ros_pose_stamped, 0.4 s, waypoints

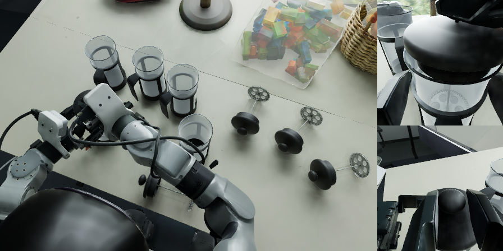R 268 221 174, 33 92 -19, 94 -34 -3, 26. L 264 223 115, 95 -26 -15, -26 -96 0, 69. Camera 83 -70 686, 37 14 -92, 35 -94 0
right_pose: {position: {x: 0.2681, y: 0.2206, z: 0.1737}, orientation: {x: -0.637, y: -0.436, z: -0.516, w: 0.373}}
right_gripper: {position: 0.0257}
left_pose: {position: {x: 0.2639, y: 0.2234, z: 0.1155}, orientation: {x: 0.750, y: -0.102, z: 0.648, w: 0.087}}
left_gripper: {position: 0.0687}

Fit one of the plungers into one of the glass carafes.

right_pose: {position: {x: 0.2659, y: 0.2216, z: 0.1559}, orientation: {x: -0.633, y: -0.438, z: -0.517, w: 0.375}}
right_gripper: {position: 0.0000}
left_pose: {position: {x: 0.2639, y: 0.2235, z: 0.1155}, orientation: {x: 0.751, y: -0.102, z: 0.647, w: 0.087}}
left_gripper: {position: 0.0537}
